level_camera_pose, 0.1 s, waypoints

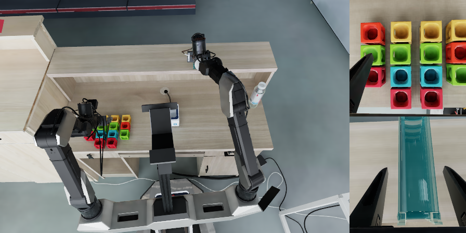R 94 775 809, 0 50 87, 100 1 -1, 63. L -403 950 542, -1 76 64, 100 0 0, 105. Camera 1108, -2 87 50, 100 2 0
R523694452500550587600501499063 L399737386499576564600500500105

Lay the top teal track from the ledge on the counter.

R524694452501550587600501498028 L399737386499577564600500501106
